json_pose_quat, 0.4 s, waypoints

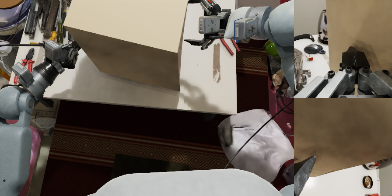R 545 -105 251, 45 68 -58, 76 5 65, 101. L 552 199 181, 76 -64 -12, -63 -77 11, 0. Camera 104 25 901, 31 -2 -95, -5 -100 0
{"right": {"position": [0.545, -0.105, 0.251], "rotation": [0.013, -0.515, -0.724, -0.459], "gripper": 0.101}, "left": {"position": [0.552, 0.199, 0.181], "rotation": [0.261, 0.717, -0.217, 0.609], "gripper": 0.000}}

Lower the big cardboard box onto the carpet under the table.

{"right": {"position": [0.496, -0.102, 0.261], "rotation": [0.014, -0.511, -0.722, -0.466]}, "left": {"position": [0.491, 0.182, 0.201], "rotation": [0.271, 0.708, -0.228, 0.611]}}
